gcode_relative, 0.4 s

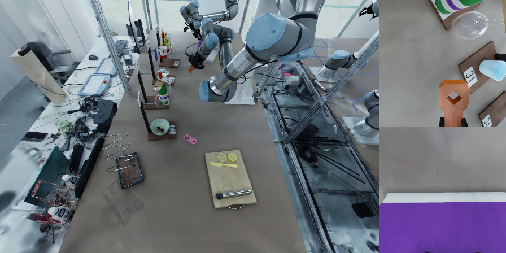R 342 -653 174, -60 18 -78, -29 -96 0, 54. L 401 16 274, 33 -40 -85, 74 -44 50, 22. Camera 403 1107 996, 1 -59 -80, -100 -4 2

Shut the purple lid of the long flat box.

T1 G91 G1 X-2.4 Y1.4 Z-3.5 A0.0 B0.0 C0.0 S53.6
T2 G91 G1 X0.0 Y0.0 Z0.0 A0.0 B0.0 C0.0 S0.1
